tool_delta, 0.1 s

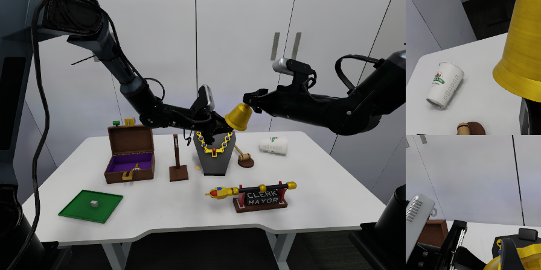R 128 152 469, -52 15 84, 85 22 48, 32. L 75 249 502, 92 30 24, 13 34 -93, 11. Camera 505, 0 48 88, 100 0 0

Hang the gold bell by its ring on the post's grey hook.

R499500500500500500468 L488505501500500498489
